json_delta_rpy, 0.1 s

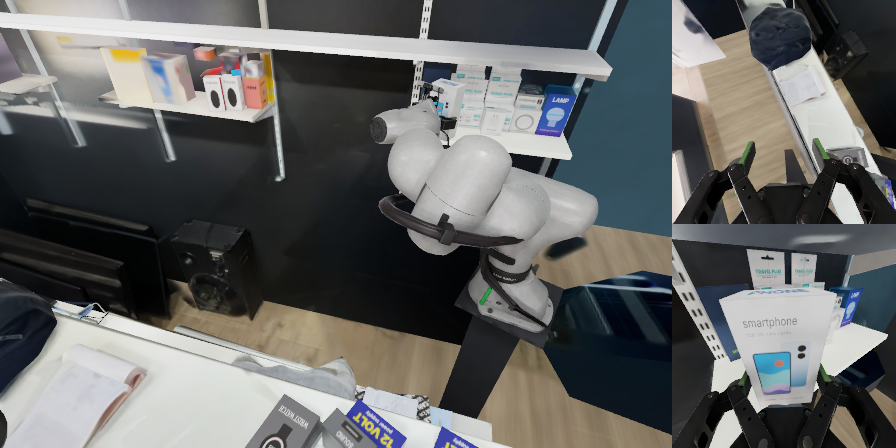R 363 -781 334, -14 -98 -17, -99 14 0, 91. L 354 533 394, 51 -2 -86, 1 -100 2, 91. Camera -55 363 814, 47 -62 -63, -80 -60 0

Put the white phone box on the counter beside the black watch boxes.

{"right": {"position": {"x": -0.3, "y": -0.1, "z": 0.0}}}
